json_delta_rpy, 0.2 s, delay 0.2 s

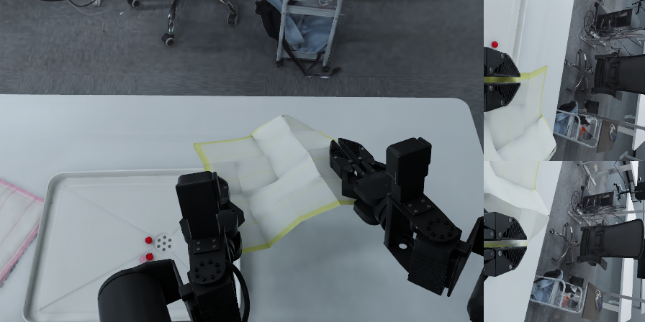R 499 -173 179, 85 30 -43, 34 -94 1, 9. L 431 48 172, 84 8 -53, 14 -99 8, 9. Camera 152 -3 784, 47 0 -88, 0 -100 0

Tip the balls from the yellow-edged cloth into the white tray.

{"right": {"position": {"x": 5.8, "y": -18.0, "z": -4.5}, "rotation": {"roll": -0.7, "pitch": 1.7, "yaw": 0.4}, "grip": 0.00}, "left": {"position": {"x": 1.0, "y": -19.1, "z": -4.9}, "rotation": {"roll": -0.5, "pitch": 2.0, "yaw": -0.1}, "grip": 0.00}}
